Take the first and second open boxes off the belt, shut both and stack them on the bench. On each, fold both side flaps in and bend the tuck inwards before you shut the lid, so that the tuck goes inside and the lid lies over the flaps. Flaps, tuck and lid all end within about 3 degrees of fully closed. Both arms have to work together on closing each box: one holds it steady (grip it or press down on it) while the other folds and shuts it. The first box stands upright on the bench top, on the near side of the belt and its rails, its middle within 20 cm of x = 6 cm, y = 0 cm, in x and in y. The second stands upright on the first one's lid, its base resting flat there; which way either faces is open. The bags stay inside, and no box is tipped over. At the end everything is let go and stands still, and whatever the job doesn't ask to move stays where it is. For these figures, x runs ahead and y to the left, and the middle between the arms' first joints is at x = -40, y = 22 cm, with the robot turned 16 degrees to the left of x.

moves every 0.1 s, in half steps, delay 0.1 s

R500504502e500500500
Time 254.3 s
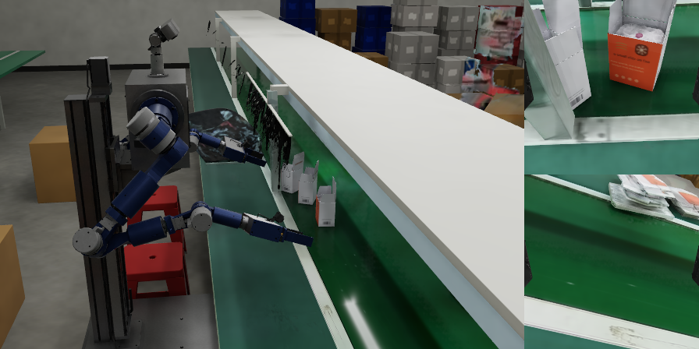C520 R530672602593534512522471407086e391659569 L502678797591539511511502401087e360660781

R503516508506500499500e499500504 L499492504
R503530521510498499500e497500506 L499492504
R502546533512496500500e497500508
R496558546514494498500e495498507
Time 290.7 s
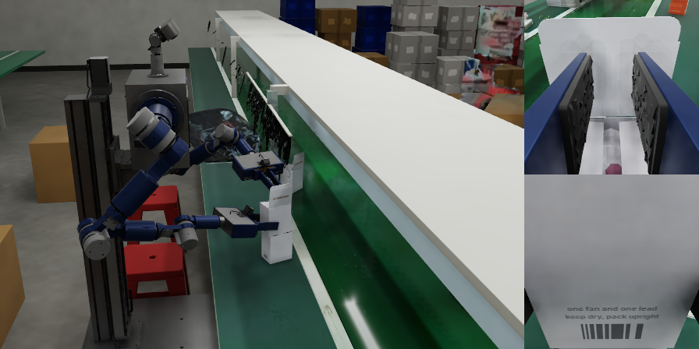C520 R507686661587521545546500411062e384657582 L512655659544527414411500454020e417667746

L513448476
L511472477
L511496479
L503510492
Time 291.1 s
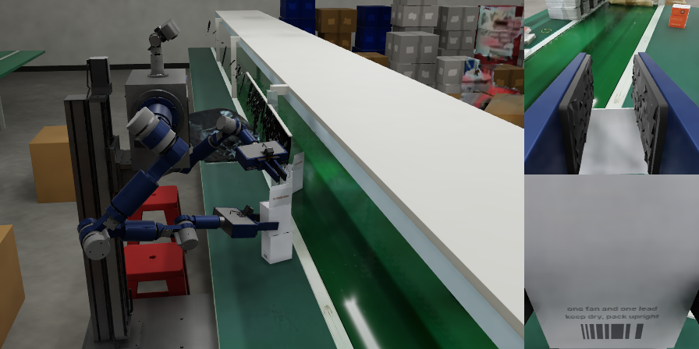C520 R507686661587521545546500411062e384657582 L515646654544526414411500454020e422663741

L497518508
L494518513
L492522513
L494522511
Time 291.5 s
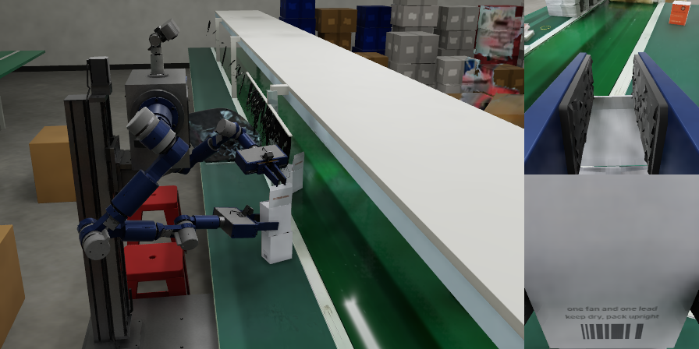C520 R507686661587521545546500411062e384657582 L514649655544526414411501454020e421664742

L497524510e483504504
L497514506e486502498
L498504502
L503488496
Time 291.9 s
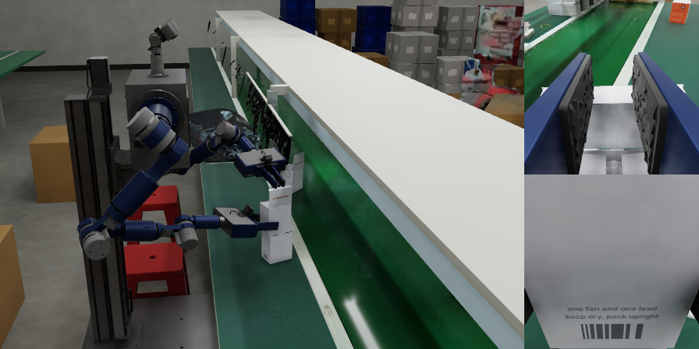C520 R507686661587521545546500411062e384657582 L513652656545525414411500454020e419665743

L505472493
L511482479
L516498468
L516510472
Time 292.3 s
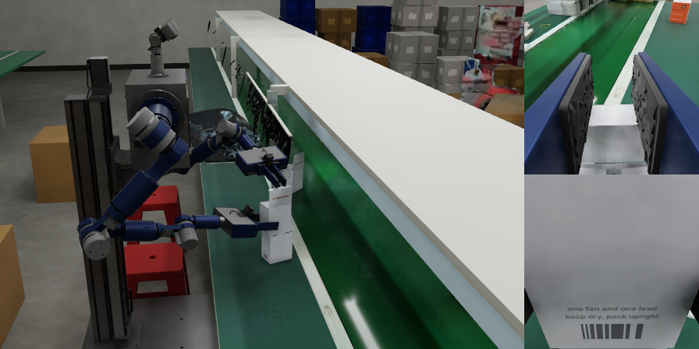C520 R507686661587521545546500411062e384657582 L515650653544527414411500454020e420664741

L513516476
L500514498
L491506519
L484510532
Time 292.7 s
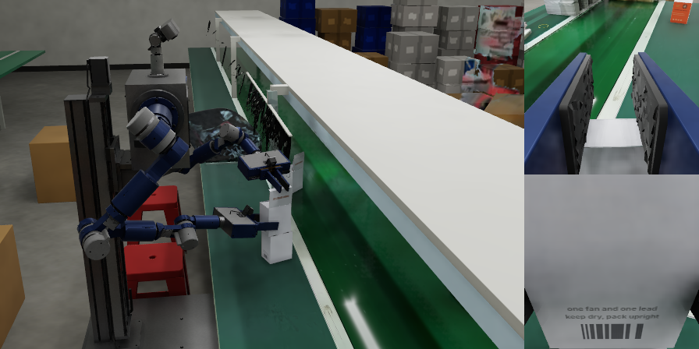C520 R507686661587521545546500411062e384657582 L516652650544526414411500454020e421663740

L479514540
L479520538
L481524534
L486530528
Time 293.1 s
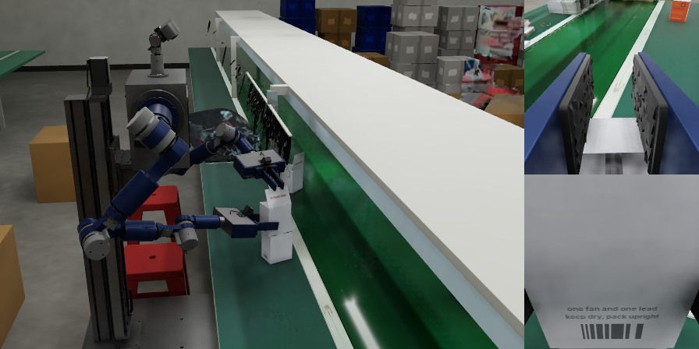C520 R507686661587521545546500411062e384657582 L512655659545526414411501454020e417666745

L489530525
L490528517
L492530513
L494528511
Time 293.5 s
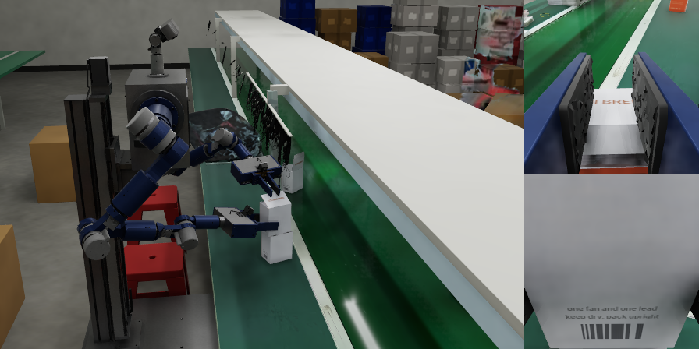C520 R507686661587521545546500411062e384657582 L510662663544527414411501454020e413669750

L495526509
L497520506
L500516502
L497492504
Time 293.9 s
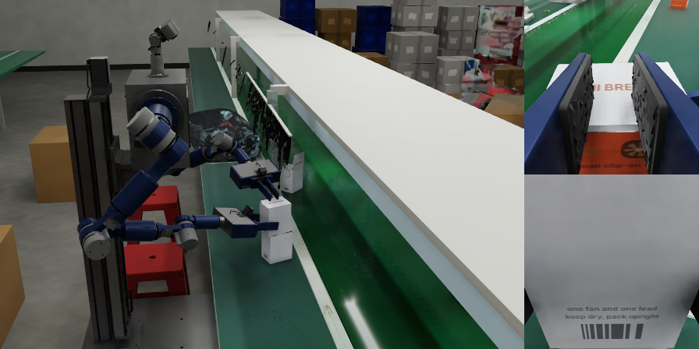C520 R507686661587521545546500411062e384657582 L509666665545526414411501454020e411670753

L495470507
L489452521500500500540
L484438532498500500540
L491464521500500500518
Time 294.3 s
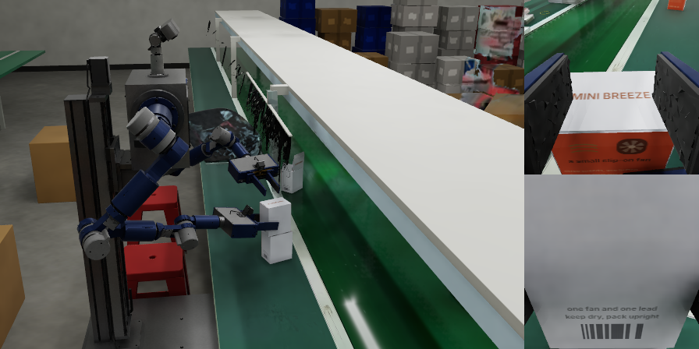C520 R507686661587521545546500411062e384657582 L507659668544527414411500454051e411670753

L497494504
hold
hold
hold
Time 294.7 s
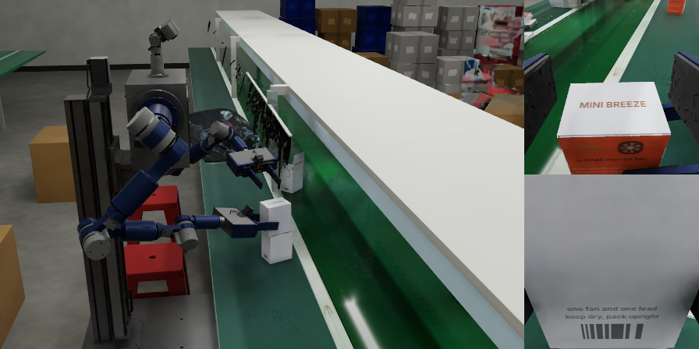C520 R507686661587521545546500411062e384657582 L506656670544526414411501454060e411670753

hold
R500500500500500500524 L497490508
R500500500500500500524 L492480515
R483478492500500500507 L492478515
R470462484 L494482511
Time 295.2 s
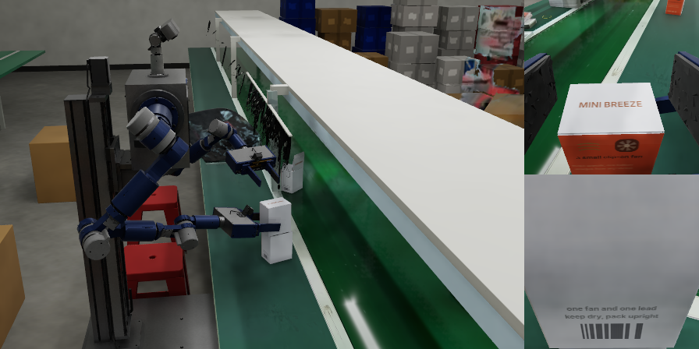C520 R507685661587521545546500411086e383657582 L505654671544527414411500454060e411670753

R470464484 L495486509
R483482492 L497494506
R487486494 L499494504
R483480492 L497492506
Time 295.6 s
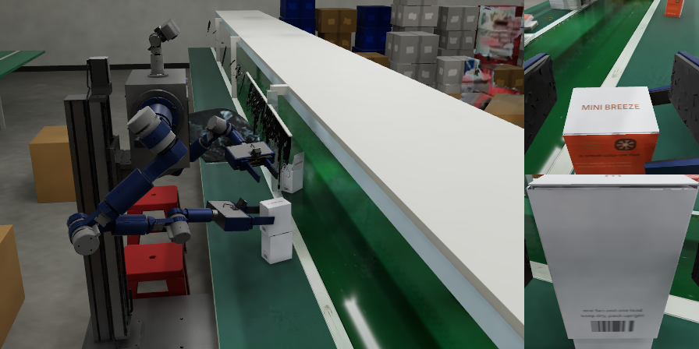C520 R502679659587521545546500411086e378652580 L504651673544527414411500454060e412670753

R485482492 L497494506
R489486492 L497496504
R491488495 L498494502
R490492497 L500496502
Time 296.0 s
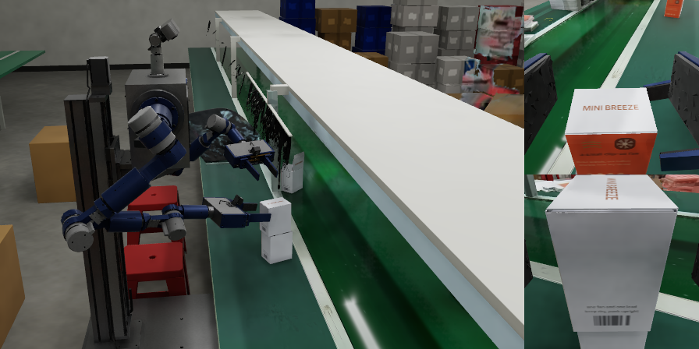C520 R499675657587521545546500411086e375649578 L504650674544527414411500454060e412670753

R492494497 L500498502
R494494497 L500498502
R494492497 L499496504
R494492497 L499496504
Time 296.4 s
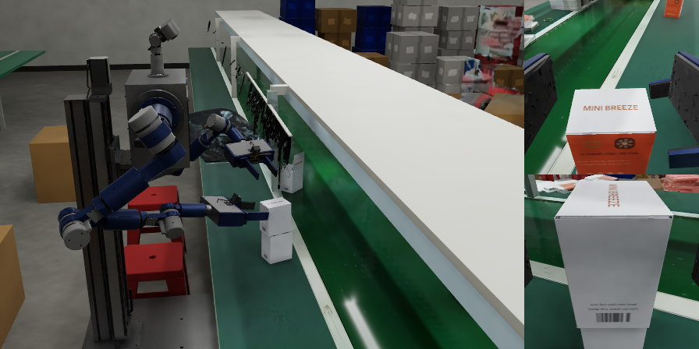C520 R498674657587521545546500411086e374648578 L504649674544527414411500454060e412670753

R496494497
R498498498 Le493498491
Le493498491
hold
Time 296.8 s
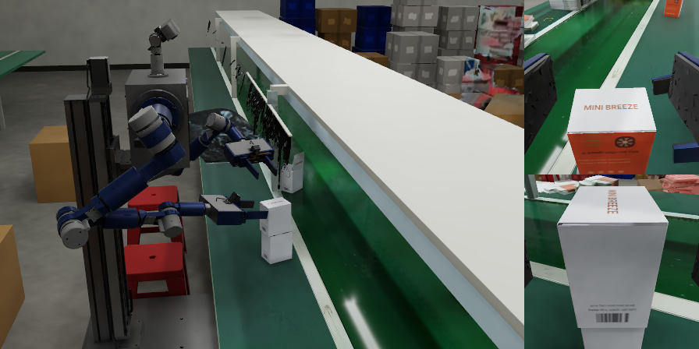C520 R497673656587521545546500411086e373647577 L503649675544527414411500455060e412670752

hold
hold
hold
hold
